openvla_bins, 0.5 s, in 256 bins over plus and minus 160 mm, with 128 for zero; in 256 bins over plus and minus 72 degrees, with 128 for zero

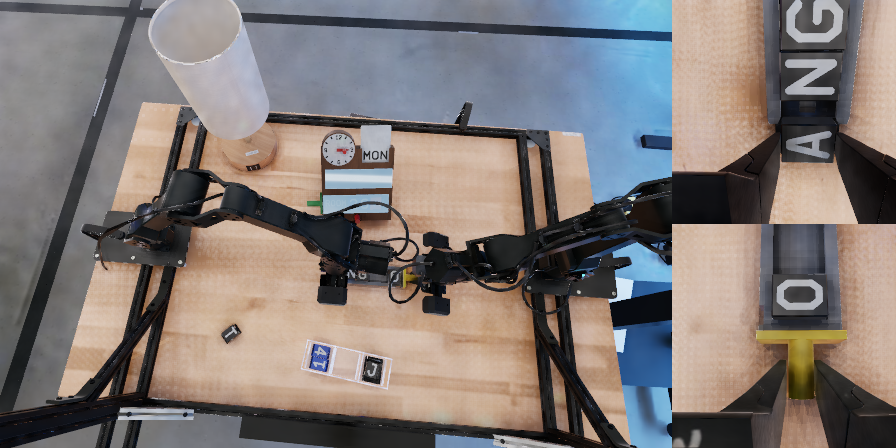R 185 126 900, -50 25 83, 8 -94 33, 14. L -3 108 896, 1 34 94, -8 94 -34, 31. Camera 905, 0 -34 -94

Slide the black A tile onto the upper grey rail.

128 128 128 128 128 128 0 139 129 128 128 128 128 0
